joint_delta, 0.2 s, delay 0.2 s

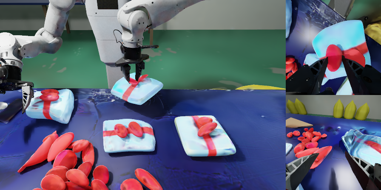R joints -104 -58 107 -118 22 52 22, 465 -297 156, 79 22 -57, 26 -97 -2, 82. L joints 158 42 -146 -136 -10 25 -62, 243 104 150, 1 -3 -100, -56 83 -3, 40. Camera 968 153 597, -81 0 -59, -1 100 0

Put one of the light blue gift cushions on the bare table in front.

L525620455548480490508460
